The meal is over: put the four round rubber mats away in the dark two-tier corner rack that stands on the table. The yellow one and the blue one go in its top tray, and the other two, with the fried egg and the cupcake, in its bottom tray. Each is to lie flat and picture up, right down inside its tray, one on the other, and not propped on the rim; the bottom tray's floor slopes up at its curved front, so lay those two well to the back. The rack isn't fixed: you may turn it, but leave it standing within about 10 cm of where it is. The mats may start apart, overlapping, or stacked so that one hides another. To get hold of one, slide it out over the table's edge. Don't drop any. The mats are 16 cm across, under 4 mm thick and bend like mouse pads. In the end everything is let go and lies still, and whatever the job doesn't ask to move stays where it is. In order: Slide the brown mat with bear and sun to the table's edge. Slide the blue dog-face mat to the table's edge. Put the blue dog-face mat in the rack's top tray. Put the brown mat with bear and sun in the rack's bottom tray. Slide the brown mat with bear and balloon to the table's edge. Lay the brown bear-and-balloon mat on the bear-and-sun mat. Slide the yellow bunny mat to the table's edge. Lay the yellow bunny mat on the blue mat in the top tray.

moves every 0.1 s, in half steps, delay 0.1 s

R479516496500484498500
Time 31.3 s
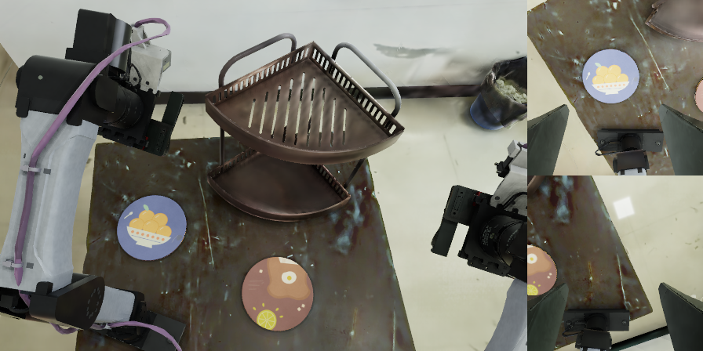C564 R587648292519588543594497465087 L458648343512588546596502470087

R458532492498466498500
R441536489499452496500
R433528488505446495500
R430526487507444497495
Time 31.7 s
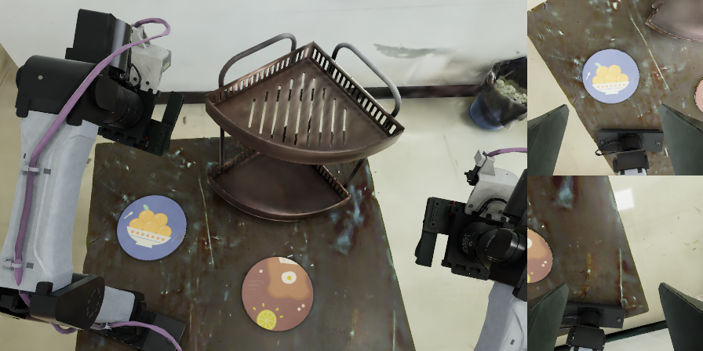C564 R581656290512590541598496480087 L458648343512588546596502470087

R431530489506442497495
R431532491506442497500
R431534491506442499500
R431532491506442499500
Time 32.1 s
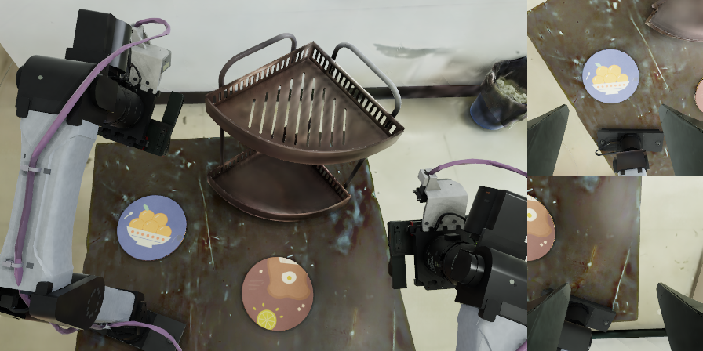C564 R569664286500591542599495512083 L458648343512588546596502470087

R431532491506442499500
R431532491506442499495
R431534491504444499495
R431534491506444501500
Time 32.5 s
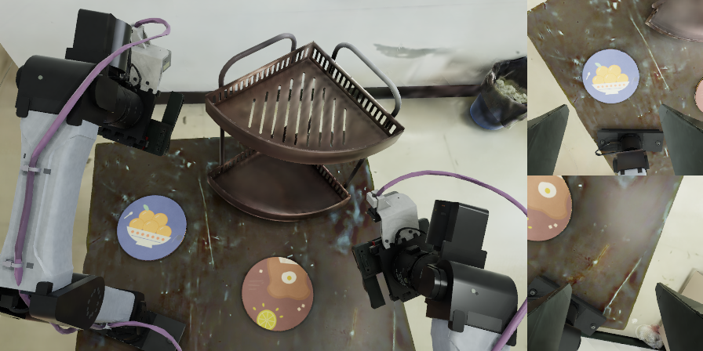C564 R560671284490592539593494537080 L458648343512588546596502470087

R433534490504444501500
R433532488504446501500 L497526486500514500500
R435532490504446501500 L495552472500530500500
R452520493507460503500 L497542472502530500500
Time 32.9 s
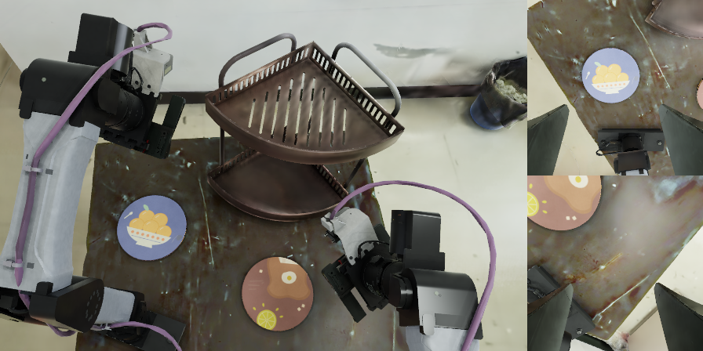C564 R549680281479593532576495565078 L458654342513590542594502466087

R452520493507462503495 L498536468506538497494
R446524494507458503495 L500544465509544496494
R454518492505464503500 L500536469507536497500
R453520490503462504500 L505540471507542497500
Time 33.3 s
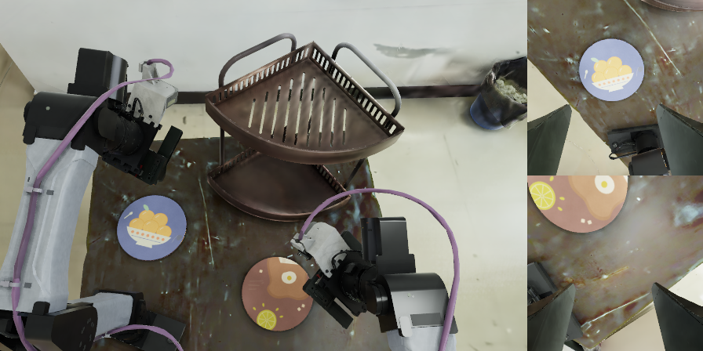C564 R543684279475593527563494577074 L457661336520590539588501453082

R446526492503458504500 L505548473507546497500
R454522492503466504500 L506538477506538497500
R451526491501464504500 L510540478507542497493
R445532490501458504500 L512548479509546496493
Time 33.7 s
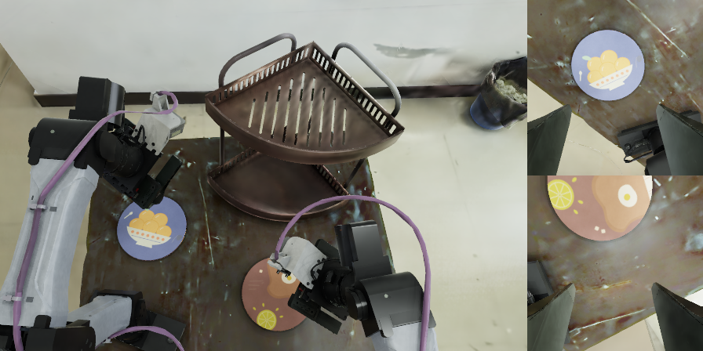C564 R536689277470593522546494589074 L459671330528590534576500435079

R434540486498450502495 L517562472506552499494
R432544484496446503495 L522564477506556499500
R432544484496446503495 L530562484506556499500
R432544484496446503500 L536562487506558499500
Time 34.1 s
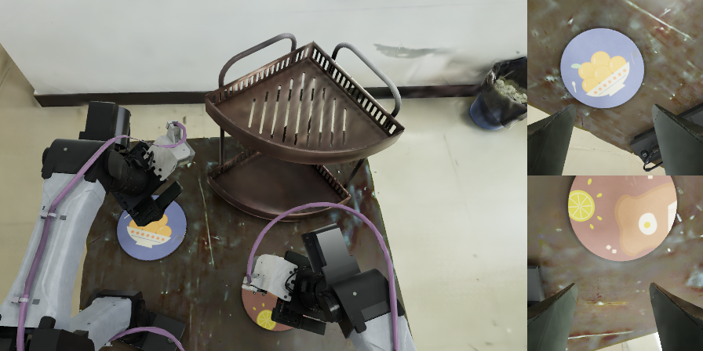C564 R528696275467594513524495597069 L461682325534590526561500421073

R434542482497446505500 L545562490506560499494
R434544482497446505500 L547564491504558499494
R434544482497446505500 L550566495502556502495
R431544480496446503500 L550566495500556502500
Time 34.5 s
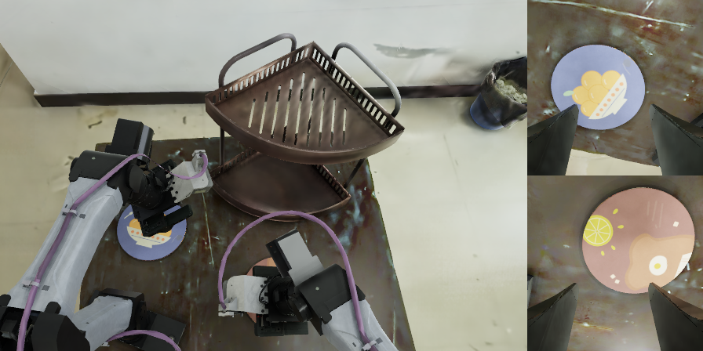C564 R518704273467594501495497600067 L468694322539591516536501407068

R433544480494446503495 L550566493500554502500
R433544480494446503495 L548568493500554502500
R435544482495446505500 L545568491498552502494
R436536486497450507500 L539564493498548502494
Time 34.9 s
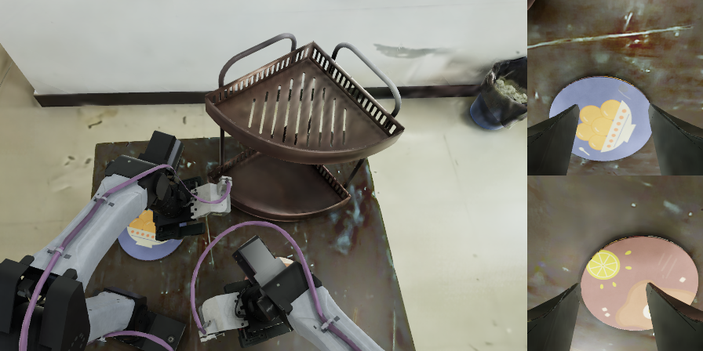C564 R510712270470595489468501595063 L476706319539592504508501400065

R448522494500464508500 L529546494500534500500
R459520500502476510500 L520540496502522500500
R469520506502486510500 L514536499502514498500
R476524501500490508500 L509536496500510500500
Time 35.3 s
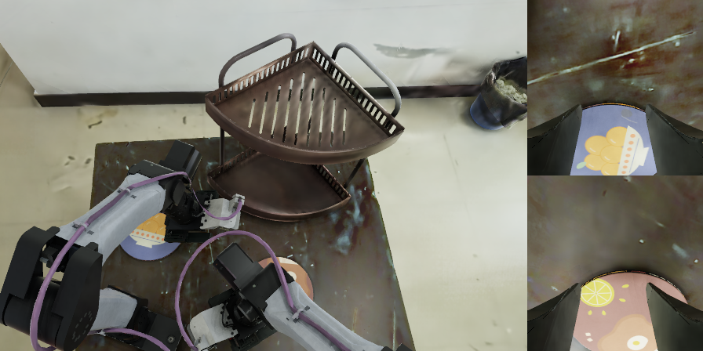C564 R504719269472595484451501587063 L480716318538592497491501400061

R484526493497492505500 L507532497500508500500
R488524488494494503500 L507526497500506498500
R488518490495494505500 L506518497
R488516492497496505500 L506516497
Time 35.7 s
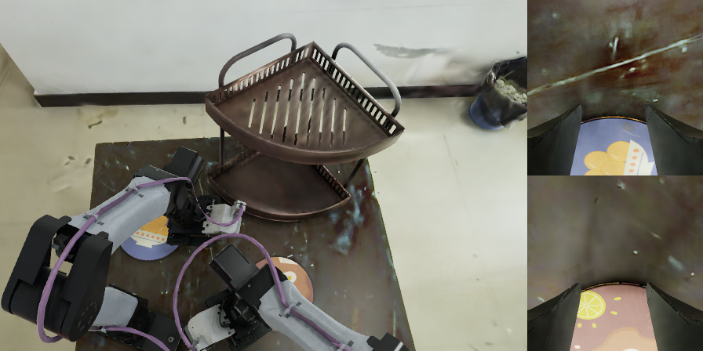C564 R503723269473595483449501586063 L480720317538593496489500401061

R490516492497496505500 L506516501
R490518492495496505500 L506518499
R492518491494496503500 L506518497
R492512491497498505500 L506512499
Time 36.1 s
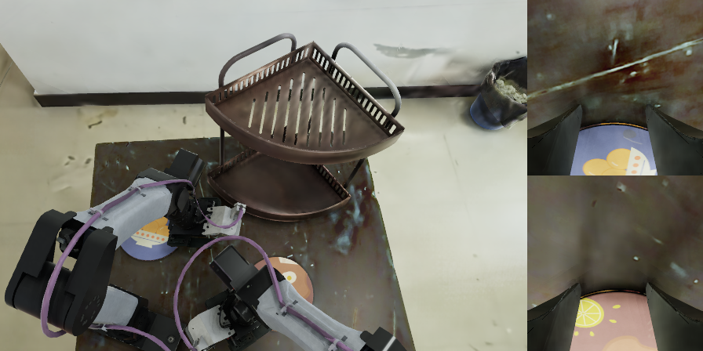C564 R503725269472595483448500586062 L480722317538592497489501401061

R492510491 L506510497
R494510489494498503500 L505510495
R495510487494498501500 L505510493
R495510487494498501500 L505510493
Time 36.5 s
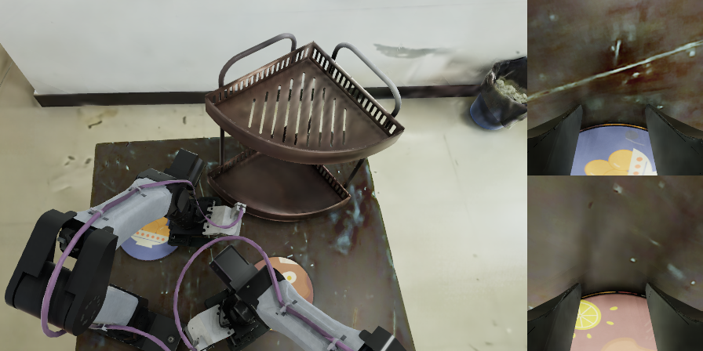C564 R502725270472594484448499586062 L480722318538592497489501401060

R495510487494498501500 L503510493
R495510487494498501500 L503510493
R496510489494498501500 L505510493
R495500487494498501500 L505500493
R495490487494498501500 L503490493
R494490489494498503500 L505490495
R492490491 L506492499
R492490491 L507492503
R490490492 L507492503
R490490492 L507492503
R490490492 L507492503
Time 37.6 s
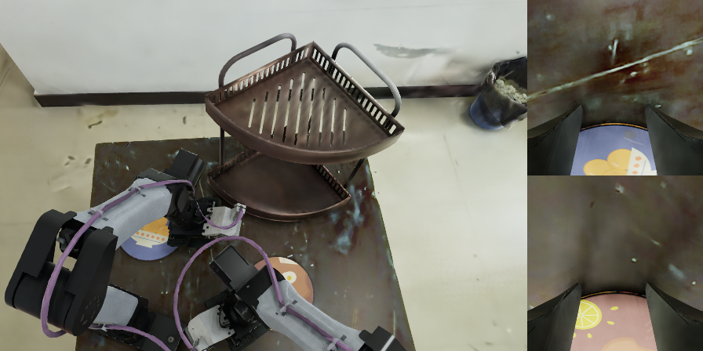C564 R502725269472594483448500585062 L480722317538592496488501401060

R491490494 L509492502
R489492498 L509492504
R490492502 L509492504
R493492505 L507492507
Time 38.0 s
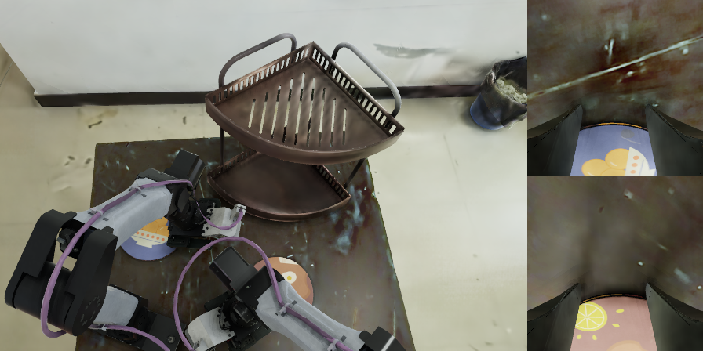C564 R502725268471594480447502585062 L480722316538593495487500401060

R493494507 L508492509
R495494507 L505494507
R495494507 L503496506
R495494507
